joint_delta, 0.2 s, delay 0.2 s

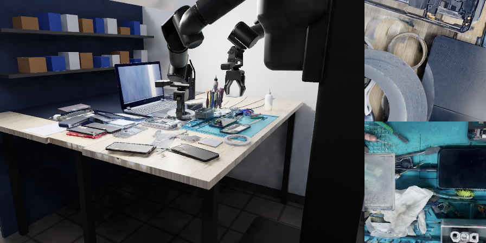R joints -62 -65 99 -138 -16 73 38, 269 -247 121, -1 0 -100, 100 -1 -1, 63. L joints -60 7 -97 -57 148 14 60, 452 -24 36, 6 -5 -100, 28 -96 6, 31. Camera -266 1089 352, 52 -82 -26, -84 -54 0

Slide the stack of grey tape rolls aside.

R500500500500500500500496 L502476499532501506496490
